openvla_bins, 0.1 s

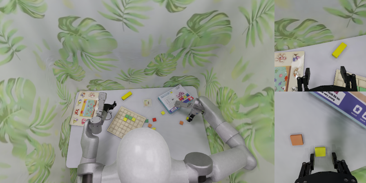R 394 193 1225, 1 44 90, 41 -82 40, 41. L -196 76 1132, 12 -45 89, 99 9 -9, 71. Camera 1216, -1 -45 -89

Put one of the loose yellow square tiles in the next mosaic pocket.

127 131 131 127 128 128 144 128 128 128 128 128 128 255
